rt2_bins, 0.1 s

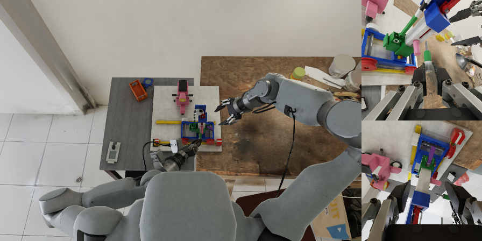R 465 -136 190, -1 53 -85, -96 -24 -14, 59. L 372 -57 163, 68 -57 -46, -10 -70 71, 11. Camera -7 4 1229, 40 2 -91, 1 -100 -1

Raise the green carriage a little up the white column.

0 127 133 117 139 138 115 102 131 133 119 130 130 131 255
